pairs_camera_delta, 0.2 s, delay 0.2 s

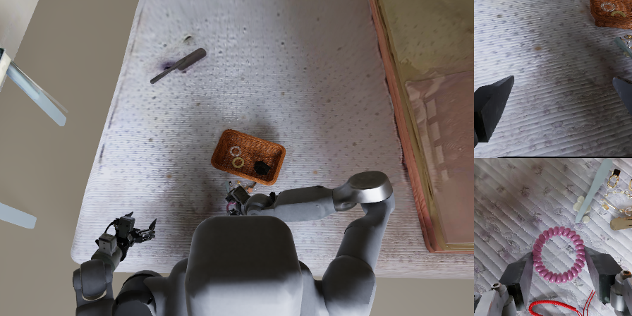R -17 208 1369, -31 14 94, 69 -65 32, 50. L -325 204 1158, 22 -42 88, 96 24 -13, 88. Camera 1380, 0 -44 -90

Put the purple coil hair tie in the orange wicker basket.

R: position x=+15 y=-49 z=-5 rotation rx=-0.1 ry=-0.1 rz=+0.1 grip=-41
